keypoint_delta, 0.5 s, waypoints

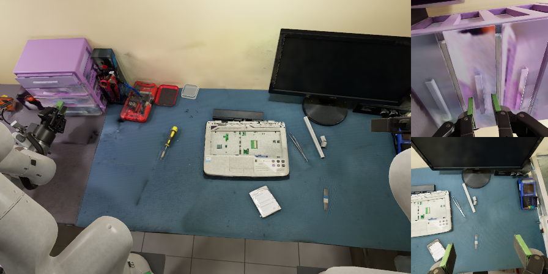R 385 571 320, 5 87 49, 100 -2 -6, 88. L -632 879 633, 30 -1 95, -1 -100 0, 29. Camera 983, -6 88 47, 100 7 0

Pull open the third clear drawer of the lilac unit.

L502501508498530500497472500
